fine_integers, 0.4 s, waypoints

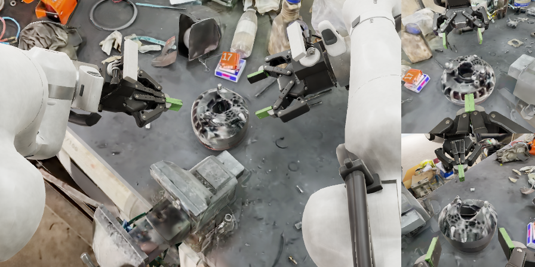R 695 -86 114, -22 86 -47, 97 25 0, 88. L 655 68 115, 22 -87 -44, -97 -24 0, 0. Camera 68 -66 956, 53 7 -85, 14 -99 0
69524,-8579,11361,-13274,-17072,-8000,8760,65489,6820,11546,17587,-13689,10882,41

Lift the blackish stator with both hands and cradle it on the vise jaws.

69486,-8518,8612,-13253,-17081,-7992,8760,65586,6452,8131,17601,-13699,10867,15
